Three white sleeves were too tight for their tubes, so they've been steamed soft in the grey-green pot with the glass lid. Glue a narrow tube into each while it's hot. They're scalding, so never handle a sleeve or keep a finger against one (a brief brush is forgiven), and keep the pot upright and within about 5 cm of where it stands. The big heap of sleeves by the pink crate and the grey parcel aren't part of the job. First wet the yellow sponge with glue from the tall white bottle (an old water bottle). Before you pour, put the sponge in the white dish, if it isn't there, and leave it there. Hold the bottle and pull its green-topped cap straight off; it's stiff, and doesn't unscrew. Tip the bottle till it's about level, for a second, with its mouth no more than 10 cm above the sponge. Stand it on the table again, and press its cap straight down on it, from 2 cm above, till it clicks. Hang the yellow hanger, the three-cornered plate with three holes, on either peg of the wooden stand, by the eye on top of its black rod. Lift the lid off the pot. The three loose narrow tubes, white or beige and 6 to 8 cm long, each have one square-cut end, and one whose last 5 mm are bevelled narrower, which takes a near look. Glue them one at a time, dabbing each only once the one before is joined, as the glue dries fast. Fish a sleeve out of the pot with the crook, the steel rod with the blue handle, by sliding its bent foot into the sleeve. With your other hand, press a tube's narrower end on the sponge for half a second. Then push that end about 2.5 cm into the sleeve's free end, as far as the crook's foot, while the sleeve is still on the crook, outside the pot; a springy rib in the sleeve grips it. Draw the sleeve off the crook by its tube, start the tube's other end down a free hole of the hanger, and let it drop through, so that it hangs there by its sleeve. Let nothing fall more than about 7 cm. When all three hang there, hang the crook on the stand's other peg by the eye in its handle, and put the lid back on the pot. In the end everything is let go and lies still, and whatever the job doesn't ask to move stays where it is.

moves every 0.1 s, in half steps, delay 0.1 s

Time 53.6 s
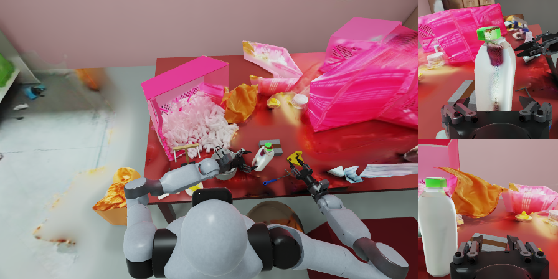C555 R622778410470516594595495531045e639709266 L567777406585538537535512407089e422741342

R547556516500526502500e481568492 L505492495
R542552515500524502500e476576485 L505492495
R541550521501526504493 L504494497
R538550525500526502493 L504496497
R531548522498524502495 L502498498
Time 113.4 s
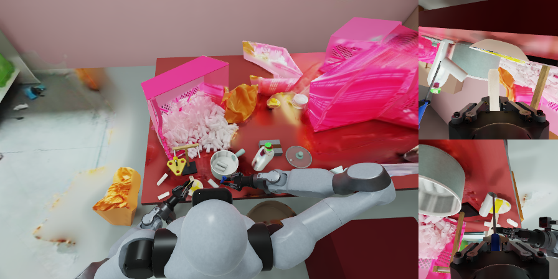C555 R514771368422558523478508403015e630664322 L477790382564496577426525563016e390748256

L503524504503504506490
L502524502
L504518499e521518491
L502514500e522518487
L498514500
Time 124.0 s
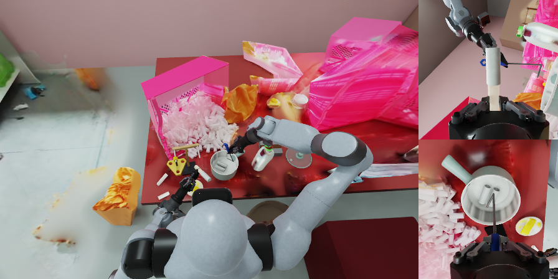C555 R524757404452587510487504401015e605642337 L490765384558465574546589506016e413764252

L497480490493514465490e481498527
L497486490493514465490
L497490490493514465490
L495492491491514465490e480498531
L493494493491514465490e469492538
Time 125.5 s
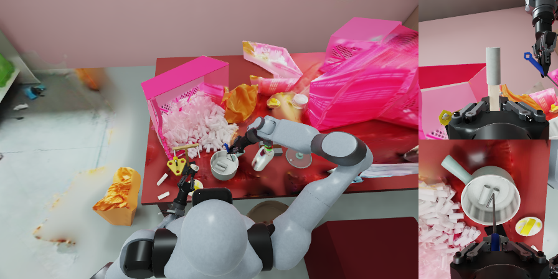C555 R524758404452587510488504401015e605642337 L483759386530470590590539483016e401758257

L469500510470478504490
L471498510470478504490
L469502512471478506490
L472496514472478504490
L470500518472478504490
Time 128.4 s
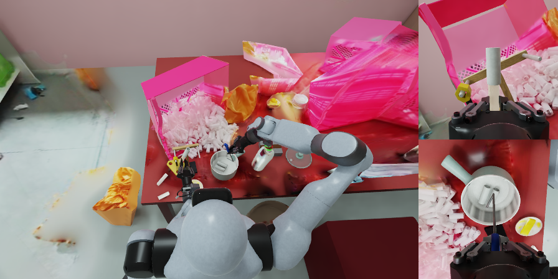C555 R524758404452587510488504401015e605642337 L469767403477513596590542516016e430773261

L515502504501500496490
L512500502503500492490
L504500499505500479490
L496502499506500467490
L487504496507500463490e490494483
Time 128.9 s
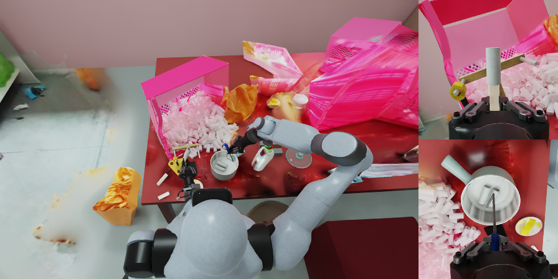C555 R524758404452587510488504401015e605642337 L472767404479512597594531517016e430773261

L483502496507500463490e482492486
L486506498505500473490
L490508497504500481490
L492514497502500486490
L492516497502500488490e482494498
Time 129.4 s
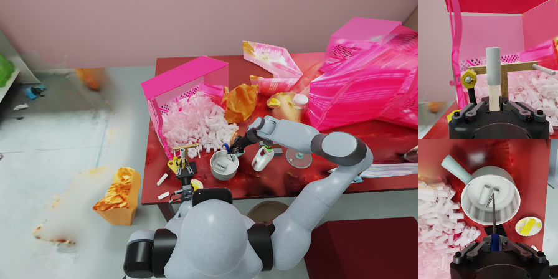C555 R524758404452587510488504401015e605642337 L469768403482512598598504517016e428772258

L494510499501500492490e482496504
L500504500
hold
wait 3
L500498500500500500516
L500498500500500500516
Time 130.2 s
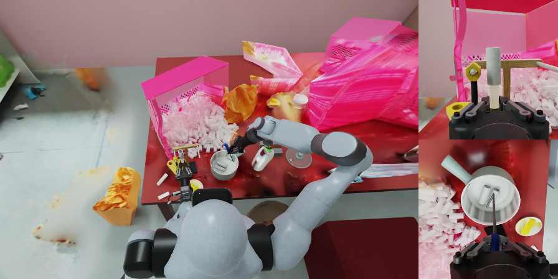C555 R524758404452587510488504401015e605642337 L468769403483513598598501517016e427771258

L500500500500500500513
hold
hold
hold
hold
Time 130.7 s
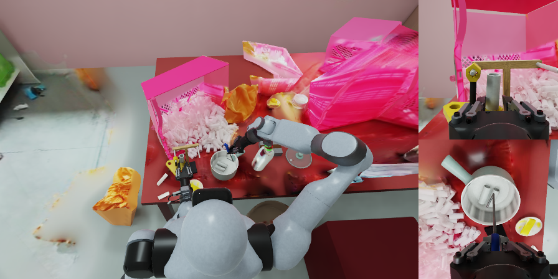C555 R524758404452587510488504401015e605642337 L468769403483513598598501517030e426771257

R502530498504498499490 L505498475500506500500
R505560493508496497490 L510496450500510500500
R506562483503496496490 L510500450500510500500
R504560483505496495490 L512498452500520500500
R505566489508496497490 L511496448500532502500
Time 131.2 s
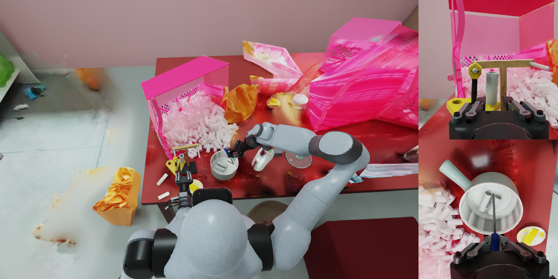C555 R526767403454588513490510401015e605645340 L470768395490512599600500510030e419766252

R504552483504496497490 L503496459498524502500
R503546490 L498492468501522506500
R501548494504498497490 L500488466501528510500
R505552493 L485490476503526524500
R503544494e506532515 L478484489506522531500
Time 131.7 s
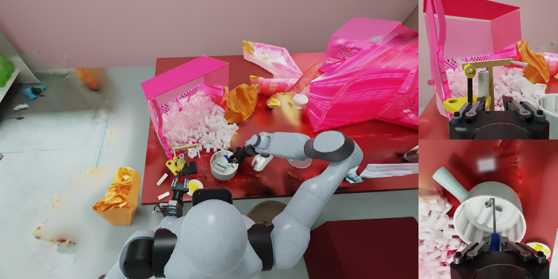C555 R527782401456588516493514401015e604650344 L470767385516512598598509483030e397750247

R502526498e509524507 L475484497506520533500e439442508
R500508500 L477484497506520533500e445440509
R499498504 L476484499509518535500
L476486499509520535500
L478488499506520533500
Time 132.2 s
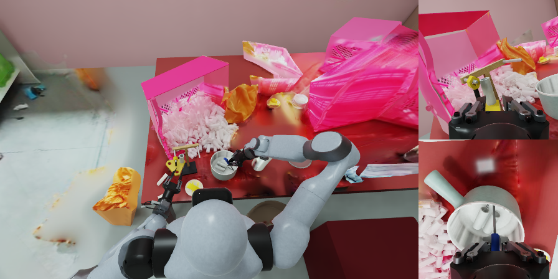C555 R527785401456588515493514401015e605654346 L465764384528513595588536469030e383735250

L476490499509520535500
L478490499509520535500
L476498499508520533500
L478498501508520533500
L478504501509520535500
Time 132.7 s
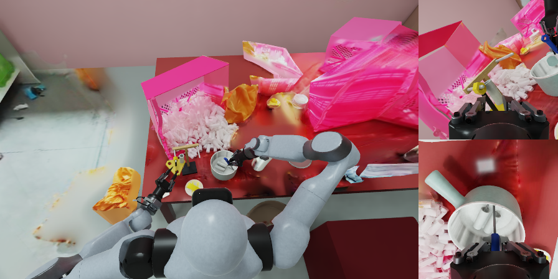C555 R527785401456588516493514401015e605654346 L459763383542516589564564458030e370713259

L480502501511522535500
L478506501510522533500
L476508503510520533500e484424547
L476510503510520533500e489406570
L478510503510522533500
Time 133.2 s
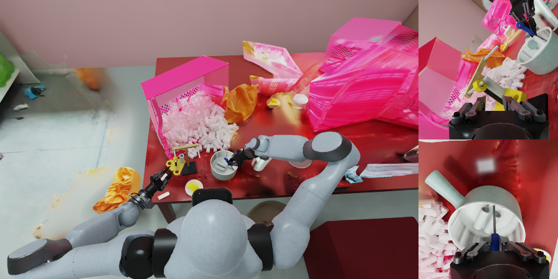C555 R527785401456588516493514401015e605654346 L454764383552521583537582456030e365694270

L476512503511522535500
L478512503508522533500e514396593
L478512503508522531500e519394596
L490520501506526533500
L482520500506524531500
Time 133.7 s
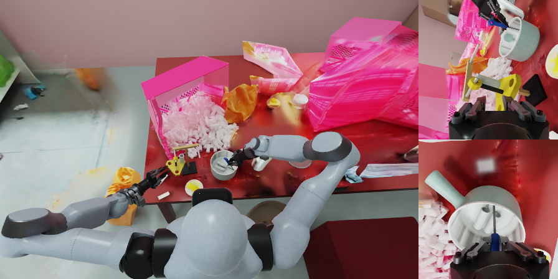C555 R527785401456588516493514401015e605654346 L448767384561532572500592460030e367671289

L480516505504524532500
L478516505504524532500
L480516505506524531500
L481516507504524532500
L483516506502524532500
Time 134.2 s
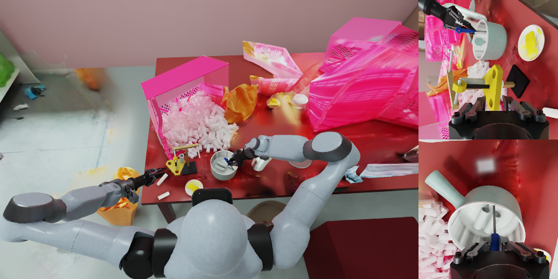C555 R527785401456588516493514401015e605654346 L443771384565545561469589466030e371662296

L485518506502526532500e518472528
L484520504502526530500e518476528
L485520506502526530500
L485522506502526530505
L487524506502526530505
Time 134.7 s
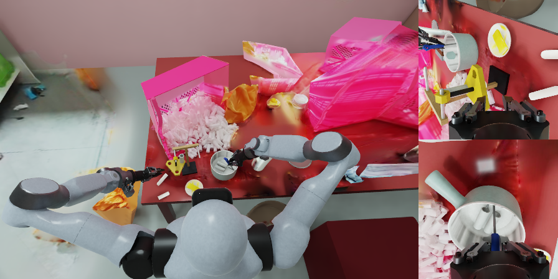C555 R527785401456588516493514401015e605654346 L438775385563562547440577478031e377654304

L489526506502526530500
L491524505500528530500
L491524505500528528500
L491526507502528528500e532486540
L491528507502528528500
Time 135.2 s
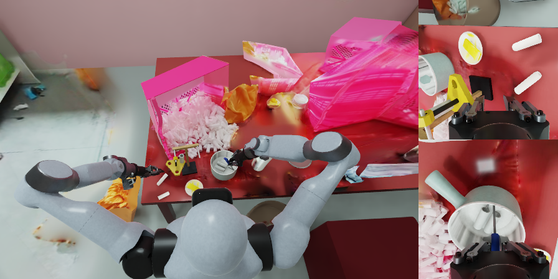C555 R527785401456588516493514401015e605654346 L435780387554578533419558497035e385648315

L493528509502528528500
L495528511502528528500
L497530508502528528500
L497530510502530528500
L497530510502530528500
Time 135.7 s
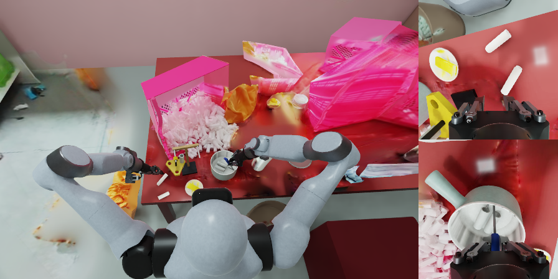C555 R527785401456588516493514401015e605654346 L433787389539589522409536520035e395645327

L497530510501530526500
L499530510501530526500
L499520508502518516500
L503516506502516514500e519506520
L497520504500518516500
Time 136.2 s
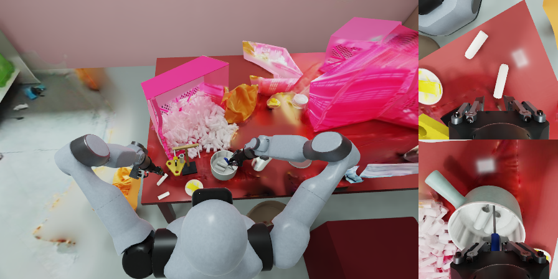C555 R527785401456588516493514401015e605654346 L431792392525596516410516540035e406644336

L505518505500518514500
L501512504501510510500
L500510502501508508500
L502512502499510508500
L503514504499512510500
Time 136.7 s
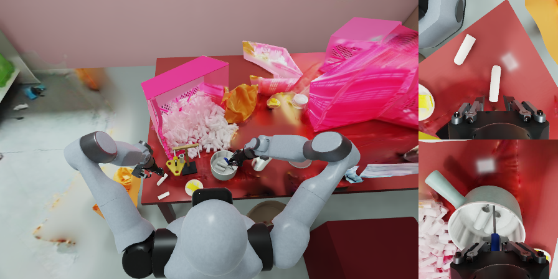C555 R527785401456588516493514401015e605654346 L431795393516598514414507550035e411645340

L501514506502514512500
L501514504501514510500
L502510502501508506500
L502504502
L504500501
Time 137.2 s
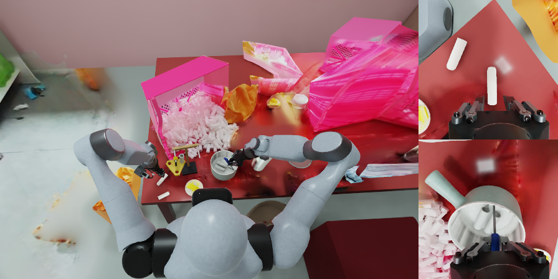C555 R527785401456588516493514401015e605654346 L431798394510599514418500558035e416646344

L504502499
L504502499
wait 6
R491500505500498500490 L504524501
R481500509500496500490 L506546503
R471500512 L504560503
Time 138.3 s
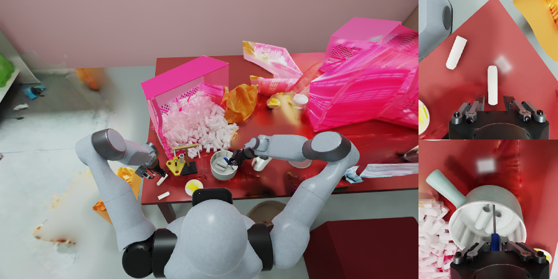C555 R526785402456588516494514401015e604654346 L432801395510599514418500558035e416648345

R466500515 L503560508
R464500517 L501536506500500500465
R464500519 L500512502500500500465
R478490513503500506490 L497500504500500500476
R490482503505500509490 L498500502500500500485
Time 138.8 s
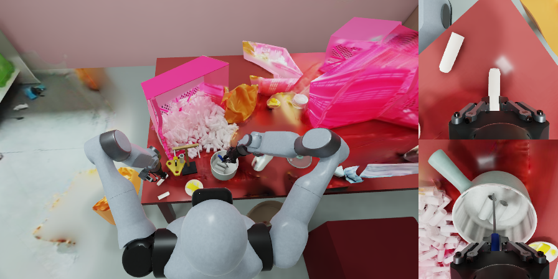C555 R518785406455588515495515401015e600655350 L433810395510599514418500558016e417655350

R507474495506500515490 L498498502500500500485
R511470489504498518490 L498500500500500500485
R513478490502500512490
R509482491501500508490
R507482491501498510490
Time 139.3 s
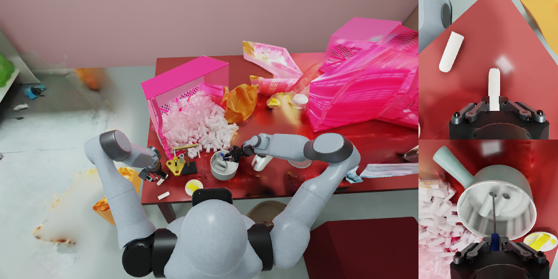C555 R520779406445582519493518402015e607656345 L433810395510599514418500558016e417655350

R507484491499498508490
R505488493499500506490
R503486496501500506490e520508485
R505490493501500506490e522510485
R503488494501498506490
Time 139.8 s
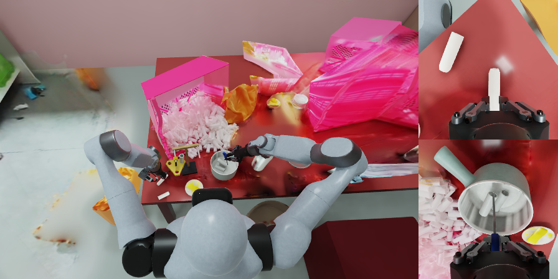C555 R522775405441578519492518402015e612657341 L433810395510599514418500558016e417655350

R501490492501498506490
R501494496
R499498496
hold
hold
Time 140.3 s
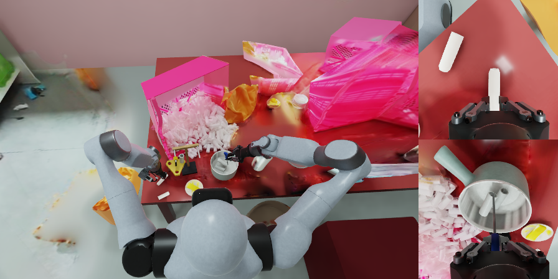C555 R522774404438576519492518402015e615658339 L433810396510599514418500558016e416654349

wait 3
R509464495495498509490 L495456493502498498490
R521428491492496519490 L488414483505498495490
R528412498497498521490 L471402462514494486490
R526418495496498519490 L461416435519490477490
R505444475498502514490 L461438420515488478490
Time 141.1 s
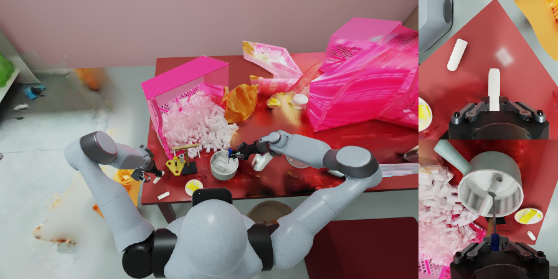C555 R526758400428568513494512401015e622658330 L427794389518596523417503555016e406644335

R493472465499506510490e538518453 L475448435515490480490
R484488452497502506490e531518462 L484458452514494482490e439484407
R477492447499502506490 L492468455514494482490e442496413
R470494439501504504490 L501470462517494480490
R472502437499504504490 L503478463515494480490
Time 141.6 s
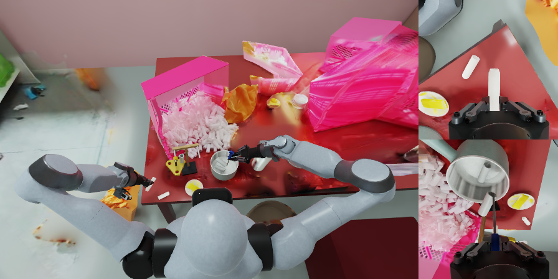C555 R523754391425564516489511401015e629661321 L423785377531588536415509551016e390639313

R472508439499504504490 L512484468517494480490
R473518435499506504490 L524486471521496475490
R479514448e521530473 L521492475514496482490
R482528454499504506490e518534484 L528496482516496482490
R485544460499506506490 L543492490523498477490
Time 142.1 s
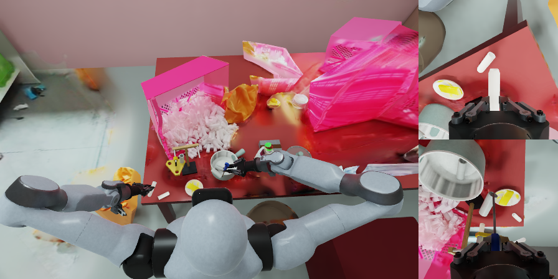C555 R517757378423560521483512402015e634666314 L427781370546573552416516551016e380645299

R488544457495504505490 L534500483514498482490
R489546465497504504490 L537504491514500484490
R490556467499506506490 L552502499522500481490
R493558465495504505490 L548504498518498482490e456584455
R497532478 L555504507518500482490e454604440
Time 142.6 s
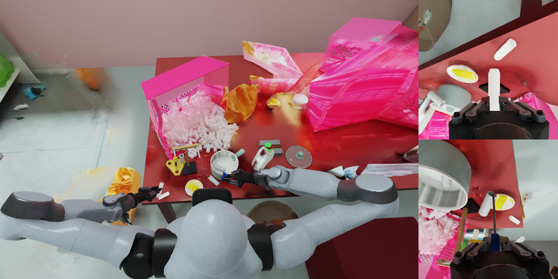C555 R514768370421557523479509403015e635671315 L437783368555557561419521554016e372659293

R499510494e504510497 L565502520524500481490
Re503508496 L553504517518498484490
L549504522516498486490
L557504531521500487490
L559504537520498485490
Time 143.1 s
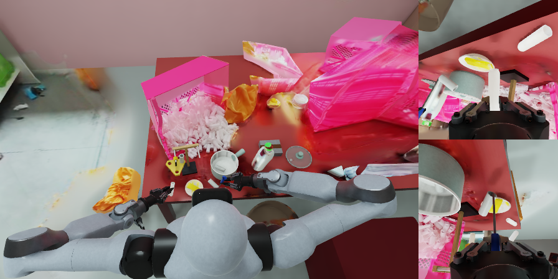C555 R514771368421557522478508403015e635673315 L455786371564536568423523560016e367695273

L558500545520498485490
L560502544520500485490
L562508538520500485490
L540504527513498490490
L540508525511500492490
